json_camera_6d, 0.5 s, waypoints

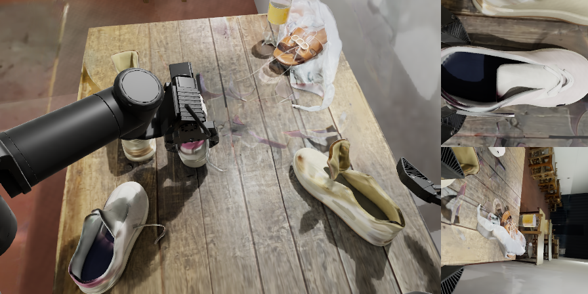R 389 -5 581, -36 -64 68, 93 -33 18, 108. L -69 -3 750, -3 30 95, 98 -16 8, 80. Camera 714, 0 -46 -89
{"right": {"position": [0.389, -0.005, 0.581], "rotation": [-0.109, -0.695, -0.711, 0.927, -0.329, 0.180], "gripper": 0.108}, "left": {"position": [-0.069, -0.003, 0.750], "rotation": [-0.173, -0.940, 0.294, 0.985, -0.157, 0.078], "gripper": 0.080}}

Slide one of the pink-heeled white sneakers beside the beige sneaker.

{"right": {"position": [0.389, -0.005, 0.581], "rotation": [-0.109, -0.695, -0.711, 0.927, -0.329, 0.180], "gripper": 0.108}, "left": {"position": [-0.093, -0.029, 0.766], "rotation": [-0.211, -0.934, 0.289, 0.977, -0.191, 0.096], "gripper": 0.064}}
